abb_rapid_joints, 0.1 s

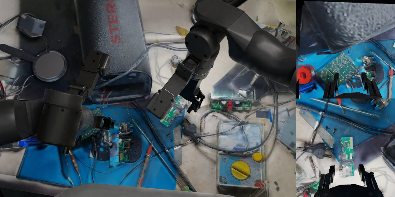R joints 81 18 -102 -74 5 -4 72, 406 -34 38, -15 10 -98, 54 84 0, 51. L joints -67 59 85 -131 -140 23 77, 323 158 91, 30 -5 -95, -15 -99 0, 50. Camera 105 18 814, 36 4 -93, 10 -100 0
T_ROB_R: MoveAbsJ [80.8,18.4,-102.4,-73.7,4.7,-3.7,71.7], vmax, fine, tool0;
T_ROB_R: g_MoveTo 51.3;
T_ROB_L: MoveAbsJ [-67.1,59.5,85.5,-130.7,-140.3,22.8,77.2], vmax, fine, tool0;
T_ROB_L: g_MoveTo 50.1;

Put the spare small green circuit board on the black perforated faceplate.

T_ROB_R: MoveAbsJ [79.9,17.5,-103.9,-73.2,4.2,-3.1,70.1], vmax, fine, tool0;
T_ROB_R: g_MoveTo 50.8;
T_ROB_L: g_MoveTo 49.3;
